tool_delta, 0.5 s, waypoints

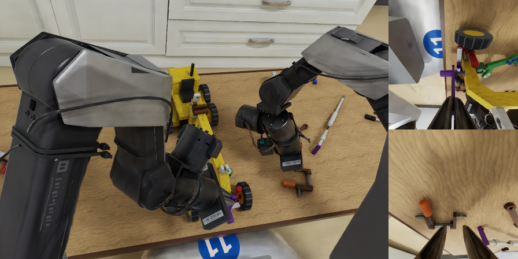R 339 659 384, 56 82 -5, 10 0 99, 26. L 134 570 239, 67 71 19, -27 0 96, 6. Camera 992, 10 81 57, 99 -12 0

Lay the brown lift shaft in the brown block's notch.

R500500500500500500499 L499507501499502500494
